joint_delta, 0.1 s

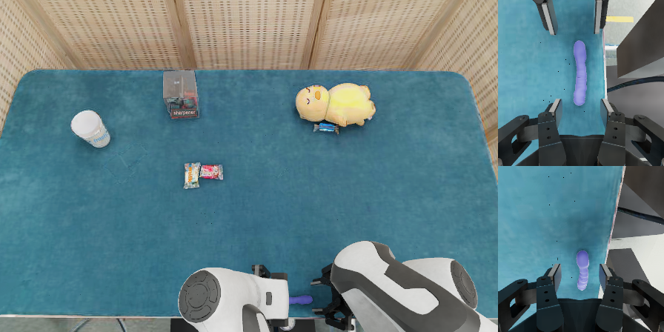R joints 22 -9 -25 -173 53 147 -6, 254 -194 53, -6 50 -86, -100 1 8, 46. L joints -42 7 -16 -155 -78 170 64, 246 -82 50, -2 -34 -94, -100 1 2, 46. Camera 255 -50 858, 36 2 -93, 1 -100 -2

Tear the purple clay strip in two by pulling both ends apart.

R505510499498516506484499 L499513496509480512521501
